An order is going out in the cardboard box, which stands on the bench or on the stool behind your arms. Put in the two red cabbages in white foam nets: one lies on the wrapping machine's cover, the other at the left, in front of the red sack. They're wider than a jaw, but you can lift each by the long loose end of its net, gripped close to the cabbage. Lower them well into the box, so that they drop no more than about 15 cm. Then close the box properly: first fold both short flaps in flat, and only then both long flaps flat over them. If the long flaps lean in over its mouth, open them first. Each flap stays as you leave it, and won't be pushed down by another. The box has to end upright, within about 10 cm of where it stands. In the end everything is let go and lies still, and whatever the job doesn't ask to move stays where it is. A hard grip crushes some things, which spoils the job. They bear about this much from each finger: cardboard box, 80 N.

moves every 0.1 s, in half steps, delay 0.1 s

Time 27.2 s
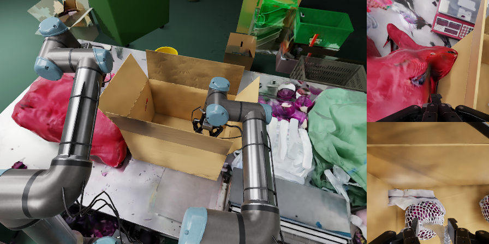C555 R525708374489598485405494530047 L409664417515597518599486493000

R507292523542470485500
R505276524548474489486
R505268524554480492486
R510264522559486499473
R517264518563492503473
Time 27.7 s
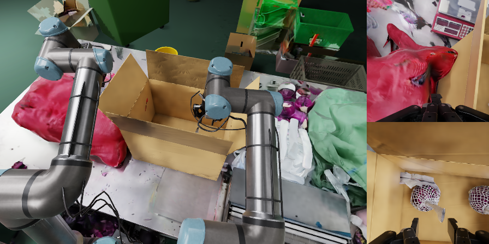C555 R526676378496600508401494515035 L409664417515597518599486493000

R560286505558504506475
R600310492552512507477
R648362477536522505484
R682410465521530503486
R707450456510534502492
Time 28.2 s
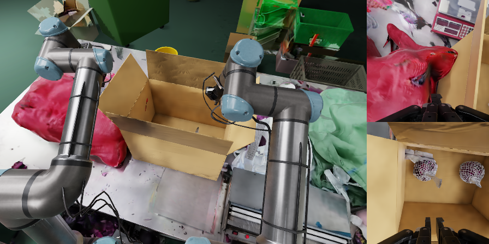C555 R543647377495594535403487520008 L409664417515597518599486493000

R719474450503538501493
R725496447496538502493
R726508444495538503494
R685564452489530505495
R643614461484522508500
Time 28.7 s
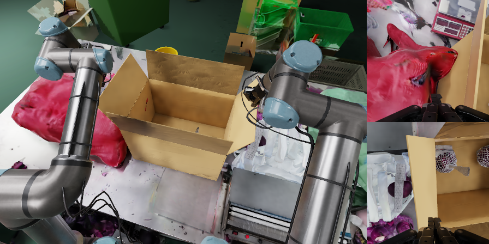C555 R573646370500594534408487536000 L409664417515597518599486493000

R568628481484510508500 L523500498499504503500
R507626497486500507500 L546502494499508503500
R441586515491488504500 L588496485501516502500
R394546528496480502500 L620488474501522502500
R356516537498474501500 L651484464502528499500
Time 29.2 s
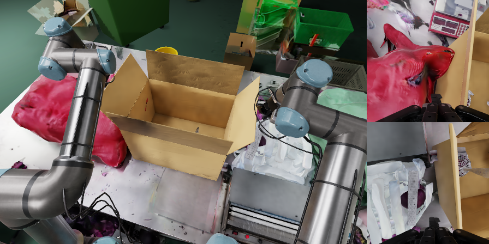C555 R578662369498596528409486539000 L416664416515597517598486489000

R333500545498470501500 L667482456500532500500
R322508549495468503500 L678496451496536502500
R315518549488468503500 L683516447492538502500
R319546548484468503500 L678542447490538502500
R325568545482468504500 L672564448486536504500
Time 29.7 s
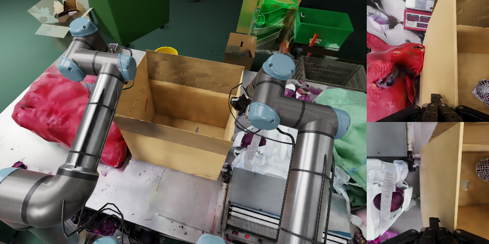C555 R550664376492597523404486523000 L444664409518598512594487470000

R342598541478470504500 L656594451485534505500
R356622537478472504500 L642616455484530508500
R383630529475476503500 L614626464484526508500
R406632522473480504500 L590628471482522509500
R434618515477486502500 L563616479486516507500
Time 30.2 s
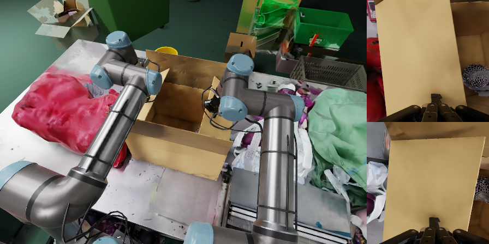C555 R531679381488599512402486512000 L463679403516599502590487458000

R456604510481490502500 L542604485487510506500
R472586507487494502500 L526584490491506504500
R482572504494496501500 L517570494495504503500
R488552503 L510548498
R492534502 L505530497
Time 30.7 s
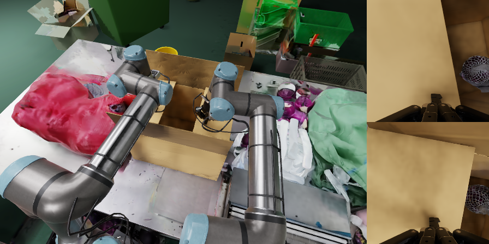C555 R526692382487599504401486509000 L468692402513599496588486455000

R496522502 L504518498
R496512502 L502510499
R498508501 L502506499
R498504501
hold
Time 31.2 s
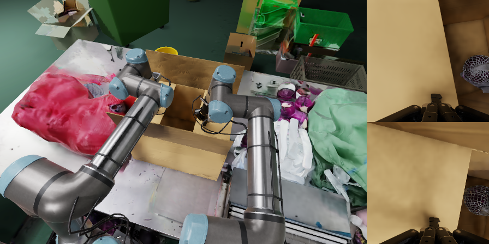C555 R525694383487599504401486509000 L469694402513599496588486454000

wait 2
R499480498 L502478499
R499458498 L502454499
R500410487503502496500 L507410528513498498500
R504366476506502493500 L511374557524496495500
R509332454512504488500 L518350595540494492500
R512306437516504483500 L524336626554492488500
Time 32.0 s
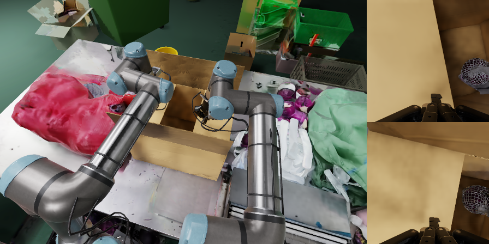C555 R525681380489599506401489509000 L470680407515599505588489454000

R513292421522506481500 L528328648564490485500
R514286412523506478500 L529326661569488483500
R504304386519504480500 L532330671571488482500
R494322361516504483500 L535334678571488482500
R477370329507500488500 L540360693565488483500
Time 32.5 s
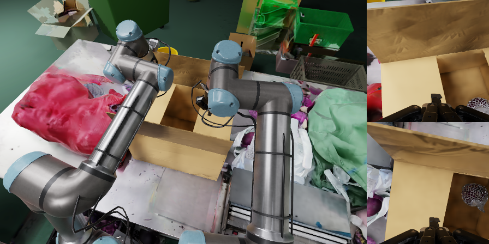C555 R527654368499599515401497510000 L474658429521591536590496457000

R463412305501498493500 L545384704560490483500
R454466294494496496500 L551422717553492482500
R448506292490494498500 L555452724547492482500
R458568336489496501500 L550518695532494487500
R471620383489496501500 L543574666519496493500
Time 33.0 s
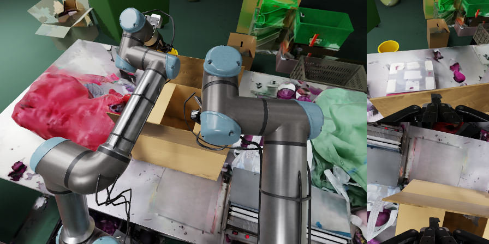C555 R521646339501599514400500509000 L482644461527574561592500460000

R492620460489500501500 L520592584504498498500
R508604521489502501500 L500590513493500503500
R525568581492504502500 L478568435482500509500
R537540624494506501500 L463548380473502513500
R546534653496506500500 L455538344467502514500
